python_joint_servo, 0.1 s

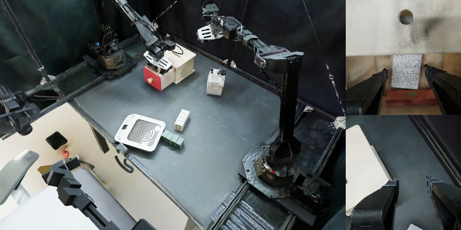R joints -29 27 -21 0 40 0, 300 91 192, 32 60 -73, 88 -47 1, 31. L joints 6 -1 39 21 55 -98, 89 195 52, 29 4 -96, 1 -100 -4, 41. Camera -522 -440 794, 47 42 -77, 68 -74 1
right.servo_j([-0.509, 0.471, -0.367, 0.000, 0.704, 0.001])
right.gripper.move(0.031)
left.servo_j([0.109, -0.022, 0.681, 0.369, 0.953, -1.703])
left.gripper.move(0.041)

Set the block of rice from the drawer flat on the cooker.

left.servo_j([0.110, 0.004, 0.699, 0.379, 0.912, -1.721])
